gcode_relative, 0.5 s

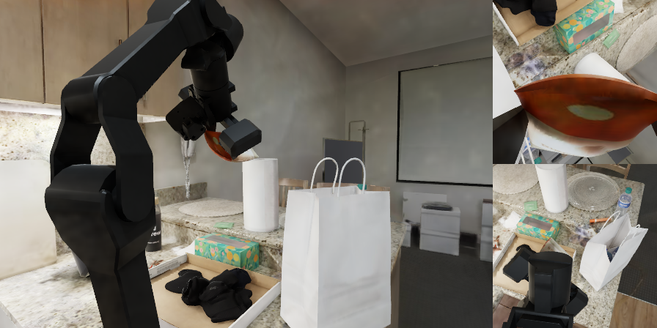R 257 103 457, 64 40 -66, 11 80 59, 76. Camera -148 -246 443, 81 58 -6, 58 -81 -1

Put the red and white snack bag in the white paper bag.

G91 G1 X18.3 Y-3.1 Z-1.5 A3.3 B1.5 C-4.5 S74.2
